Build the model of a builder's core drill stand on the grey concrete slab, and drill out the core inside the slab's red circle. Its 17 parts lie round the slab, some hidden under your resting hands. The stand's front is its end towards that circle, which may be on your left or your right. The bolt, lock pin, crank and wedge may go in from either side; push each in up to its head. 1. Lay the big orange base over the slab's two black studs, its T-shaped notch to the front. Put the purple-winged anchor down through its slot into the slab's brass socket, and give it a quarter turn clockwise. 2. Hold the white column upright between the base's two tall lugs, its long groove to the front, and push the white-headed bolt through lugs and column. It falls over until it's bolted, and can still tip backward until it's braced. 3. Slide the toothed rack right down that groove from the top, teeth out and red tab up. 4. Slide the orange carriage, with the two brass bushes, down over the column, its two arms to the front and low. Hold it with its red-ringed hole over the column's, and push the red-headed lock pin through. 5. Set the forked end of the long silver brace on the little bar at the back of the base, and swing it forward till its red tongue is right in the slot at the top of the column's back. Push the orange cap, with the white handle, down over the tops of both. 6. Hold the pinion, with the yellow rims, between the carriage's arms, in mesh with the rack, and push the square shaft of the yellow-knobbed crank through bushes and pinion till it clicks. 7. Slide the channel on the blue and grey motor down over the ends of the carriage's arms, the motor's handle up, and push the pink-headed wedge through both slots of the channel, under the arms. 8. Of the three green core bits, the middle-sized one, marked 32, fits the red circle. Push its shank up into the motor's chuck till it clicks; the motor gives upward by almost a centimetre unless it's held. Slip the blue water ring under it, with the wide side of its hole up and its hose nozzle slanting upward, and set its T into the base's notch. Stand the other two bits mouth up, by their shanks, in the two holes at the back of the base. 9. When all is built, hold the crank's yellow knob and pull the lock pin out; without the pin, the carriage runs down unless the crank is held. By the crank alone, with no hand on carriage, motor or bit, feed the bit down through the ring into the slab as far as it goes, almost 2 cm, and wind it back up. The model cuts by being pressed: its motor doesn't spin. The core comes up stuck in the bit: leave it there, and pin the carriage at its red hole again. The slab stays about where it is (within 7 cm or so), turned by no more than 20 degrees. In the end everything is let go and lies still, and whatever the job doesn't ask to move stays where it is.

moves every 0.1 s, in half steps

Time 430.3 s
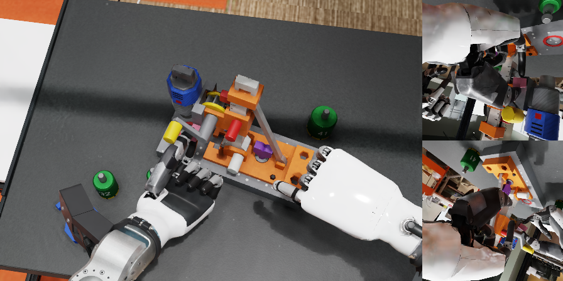C566 R526658303449576541426437525029e563610246 L495662325536479591482403484019e455645239

hold
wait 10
L498500498
L497500494
L497500492
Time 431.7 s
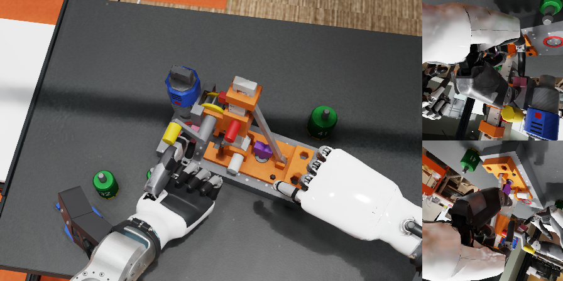C566 R526658303449576540426437525029e563610246 L495662325535479591482403484017e455645238

L497498492
L497498492
L497500492
L497500494
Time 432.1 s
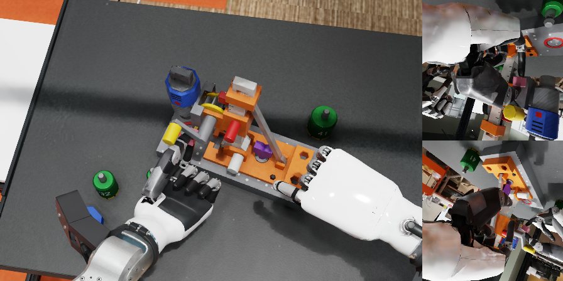C566 R526658303449576540426437525029e563610246 L494661323535478591482403484017e455645237

hold
hold
hold
hold
hold
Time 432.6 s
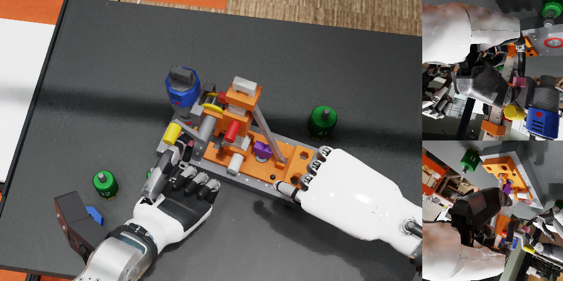C566 R526658303449576540426437525029e563610246 L494661323535478591482403484017e455645237

hold
L500502500497502505496
L500504498493502507500
Re500500500 L500504498493500505500e501500504
L502504500493500505500
